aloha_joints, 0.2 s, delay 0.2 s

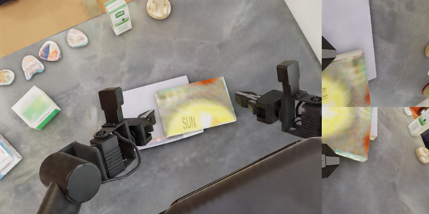R joints 44 -31 -2 -120 -47 30 2, 257 -231 48, 61 39 -70, 12 -91 -40, 0. L joints -4 34 -41 -109 69 46 19, 312 14 58, 29 -60 -75, -41 -78 46, 0. Camera 178 47 919, 17 -8 -98, -42 -91 0
[-0.069, 0.600, -0.722, -1.903, 1.210, 0.795, 0.334, 0.00, 0.759, -0.537, -0.032, -2.089, -0.828, 0.530, 0.039, 0.00]

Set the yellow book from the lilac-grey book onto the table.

[-0.073, 0.545, -0.757, -1.866, 1.178, 0.781, 0.348, 0.00, 0.720, -0.504, 0.026, -2.082, -0.804, 0.533, 0.006, 0.00]
